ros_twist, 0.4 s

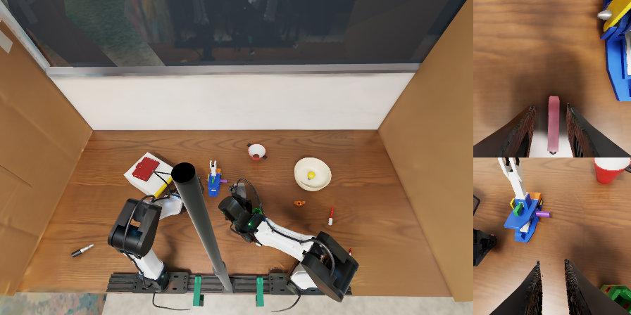R 288 -21 137, 75 18 -64, 17 -98 -8, 24. L 353 167 18, 49 -4 -87, -9 -100 -1, 28. Camera -91 -44 1017, 55 2 -83, 1 -100 -1

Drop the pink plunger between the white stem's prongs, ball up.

right_twist: {linear: {x: 0.000, y: 0.000, z: 0.000}, angular: {x: 0.00, y: 0.00, z: 0.00}}
right_gripper: {position: 0.025}
left_twist: {linear: {x: 0.000, y: 0.000, z: -0.011}, angular: {x: 0.00, y: 0.00, z: 0.00}}
left_gripper: {position: 0.028}
